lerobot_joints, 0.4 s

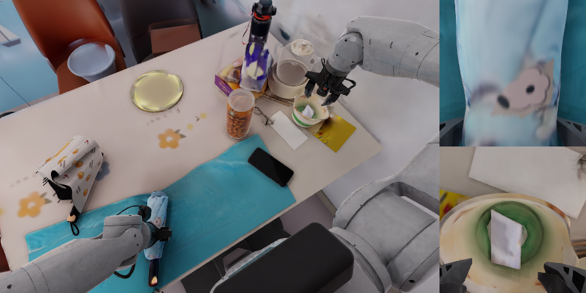R joints -121 24 91 -82 13 -32 58, 362 -523 149, 0 0 -100, 90 44 0, 55. L joints 149 36 -110 -133 -125 24 37, 247 204 31, 8 -5 -100, -46 -89 0, 62. Camera 114 33 786, 36 -21 -91, -49 -87 0
{"right_j1.pos": -120.6, "right_j2.pos": 24.1, "right_j3.pos": 91.4, "right_j4.pos": -82.1, "right_j5.pos": 12.5, "right_j6.pos": -31.5, "right_j7.pos": 58.1, "right_grip.pos": 69, "left_j1.pos": 149.2, "left_j2.pos": 36.3, "left_j3.pos": -110.3, "left_j4.pos": -132.7, "left_j5.pos": -125.5, "left_j6.pos": 23.7, "left_j7.pos": 37.4, "left_grip.pos": 79}

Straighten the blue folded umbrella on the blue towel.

{"right_j1.pos": -120.6, "right_j2.pos": 24.1, "right_j3.pos": 91.4, "right_j4.pos": -82.1, "right_j5.pos": 12.6, "right_j6.pos": -31.5, "right_j7.pos": 58.2, "right_grip.pos": 68, "left_j1.pos": 147.9, "left_j2.pos": 36.1, "left_j3.pos": -110.1, "left_j4.pos": -133.3, "left_j5.pos": -126.2, "left_j6.pos": 24.2, "left_j7.pos": 37.8, "left_grip.pos": 50}
